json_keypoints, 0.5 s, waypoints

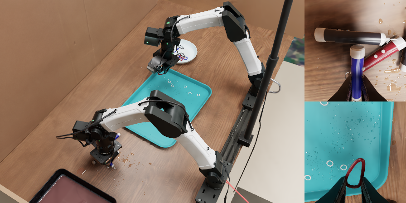R 406 -123 88, 9 1 -100, 98 -18 8, 20. L 385 367 27, -2 -1 -100, -23 -97 1, 12. Camera -74 849 1120, 32 -57 -76, -87 -49 0
{"right": {"points": [396.1, -123.6, 207.4, 386.8, -119.1, 86.2, 426.0, -126.5, 89.6]}, "left": {"points": [386.5, 367.2, 146.9, 380.9, 351.0, 27.1, 388.3, 382.0, 26.8]}}

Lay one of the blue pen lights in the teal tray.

{"right": {"points": [392.3, -64.1, 178.1, 379.2, -62.2, 57.7, 412.6, -64.1, 58.6]}, "left": {"points": [386.4, 367.2, 147.0, 381.4, 353.9, 27.1, 387.4, 379.0, 26.9]}}
